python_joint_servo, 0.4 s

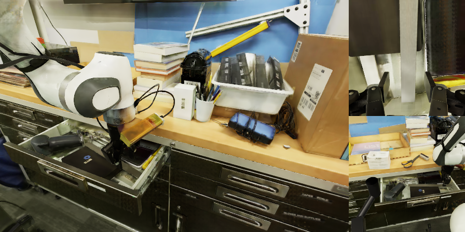R joints -35 8 31 -143 -9 152 -85, 472 -20 -84, 1 1 -100, 100 -3 1, 52. Camera 182 -379 329, 75 46 -47, 53 -85 3
arm.servo_j([-0.609, 0.141, 0.544, -2.500, -0.150, 2.645, -1.490])
arm.gripper.move(0.052)

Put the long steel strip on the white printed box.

arm.servo_j([-0.608, 0.134, 0.544, -2.509, -0.160, 2.644, -1.476])
